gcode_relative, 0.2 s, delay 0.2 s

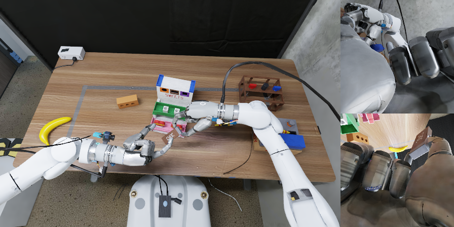R 425 -37 199, -32 52 -79, -71 -69 -17, 29, tips -63 -145 230, -61 -185 230, -28 -145 132, -7 -147 129, 13 -153 122. L 383 32 286, 75 -62 23, -65 -75 11, 67, tips -75 130 219, -77 211 220, -33 152 123, -12 153 120, 8 159 113. Camera 157 1 848, 46 0 -89, 1 -100 0

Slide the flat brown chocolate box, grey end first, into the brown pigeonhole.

T1 G91 G1 X0.2 Y-0.1 Z-0.4 A0.0 B0.0 C0.0 S16.1
T2 G91 G1 X0.2 Y10.9 Z-49.3 A1.9 B-5.9 C-3.7 S54.5
T2 M100 (thumb) 1.1 2.7 0.0
T2 M100 (index) 1.4 -3.5 0.3
